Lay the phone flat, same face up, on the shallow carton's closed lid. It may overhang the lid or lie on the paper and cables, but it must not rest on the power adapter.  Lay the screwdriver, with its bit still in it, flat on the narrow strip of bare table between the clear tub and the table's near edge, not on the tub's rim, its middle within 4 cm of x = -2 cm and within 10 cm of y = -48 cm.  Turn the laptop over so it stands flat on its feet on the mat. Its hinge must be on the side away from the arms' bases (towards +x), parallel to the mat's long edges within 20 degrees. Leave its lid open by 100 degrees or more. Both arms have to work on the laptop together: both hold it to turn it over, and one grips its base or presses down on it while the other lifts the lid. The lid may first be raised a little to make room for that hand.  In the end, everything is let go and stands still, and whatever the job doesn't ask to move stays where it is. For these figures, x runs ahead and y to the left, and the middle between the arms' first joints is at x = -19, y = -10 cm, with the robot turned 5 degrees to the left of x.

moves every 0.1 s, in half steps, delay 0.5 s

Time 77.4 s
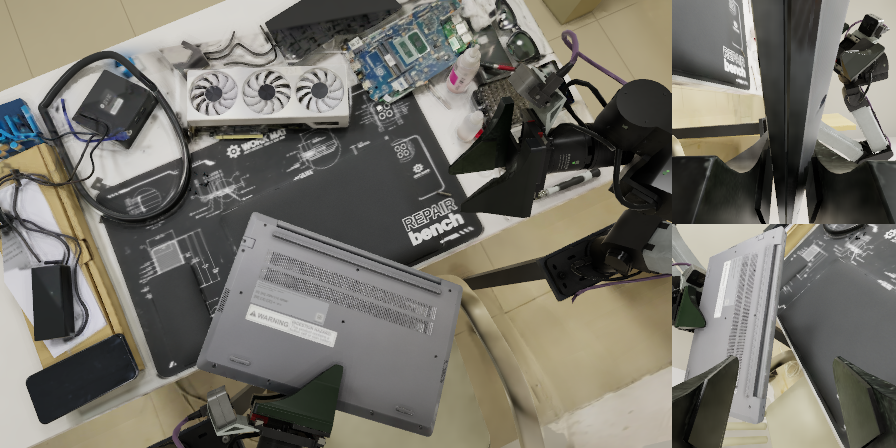C579 R539650295401511488498564577077 L499662236530507595522403500021

R495494506476472500500 L504428502493500453490
R496488503484478501500 L505424503494498451490
R496480503488478503500 L505424503493498448490
R497480505487474500500 L508422502494498446490
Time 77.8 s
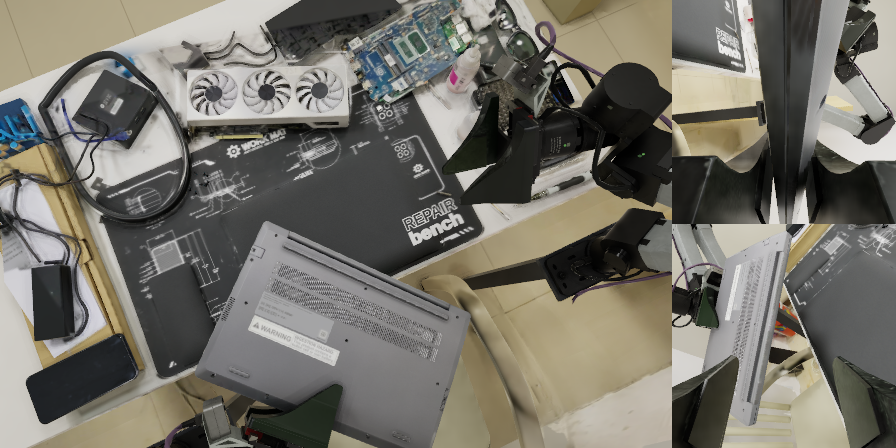C579 R539649296403506478489572568077 L499661231537507593524403498021

R494484513483472499500 L508422502493498448490
R496490509486478498500 L508424502493498448490
R499494502490486498500 L506426501494498451490
R501494498495492497500 L508428502495498454490
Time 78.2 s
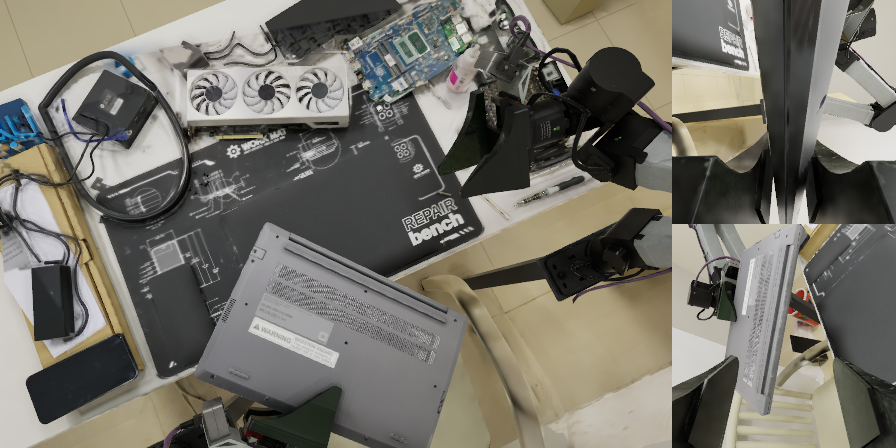C579 R538650297406503467482579558077 L498662231537508593526404497021

R499496502 L506434501497498459490
R497500505 L506440501496500465490
R497500505 L507450499498502471490
R497502505 L508460497498502477490
